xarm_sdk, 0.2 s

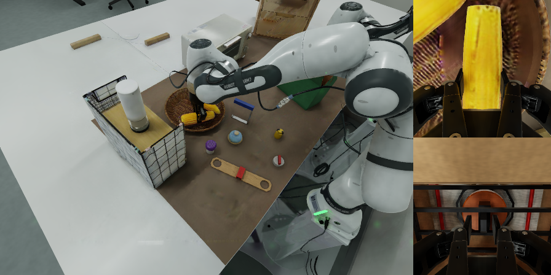R 403 -15 94, 3 -1 -100, -97 24 -3, 30. L 639 528 42, 0 1 -100, -89 45 0, 45. Camera 241 956 716, 35 -45 -82, -73 -68 6
right.set_servo_cartesian([402.7, -14.6, 94.4, -178.3, -0.3, -103.8])
right.set_gripper_position(293)
left.set_servo_cartesian([638.9, 528.2, 42.1, 179.9, 0.6, -116.5])
left.set_gripper_position(432)

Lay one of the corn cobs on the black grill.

right.set_servo_cartesian([401.5, -15.8, 160.9, -178.5, -0.4, -103.7])
right.set_gripper_position(291)
left.set_servo_cartesian([634.9, 519.2, 106.3, 179.9, 0.6, -117.9])
left.set_gripper_position(48)
